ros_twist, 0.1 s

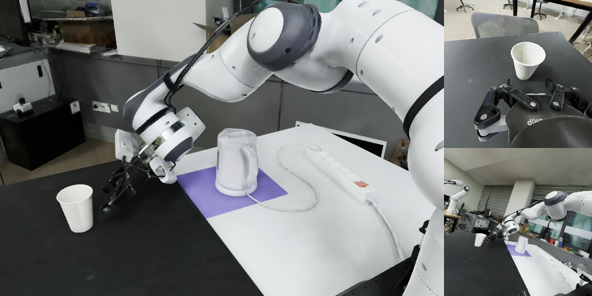R 719 320 81, 20 75 -64, 97 -25 0, 88. Camera -142 438 650, 78 -44 -45, -49 -87 0

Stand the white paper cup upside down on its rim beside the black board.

twist: {linear: {x: 0.002, y: -0.001, z: 0.005}, angular: {x: 0.00, y: 0.00, z: 0.00}}
gripper: {position: 0.087}
